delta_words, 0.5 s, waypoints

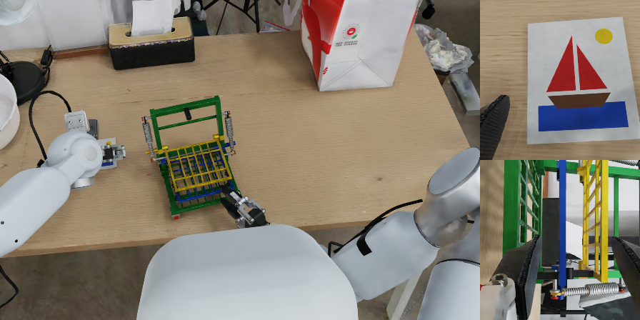R -34 957 664, -67 -1 74, 0 -100 -2, 44. L -340 1015 820, -11 77 63, 98 0 18, 89. Camera 1037, 0 78 62, 100 0 0

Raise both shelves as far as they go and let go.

R left 7 up 2 away 19 tipaway 0 L left 2 down 16 away 13 tipaway 0 open 1
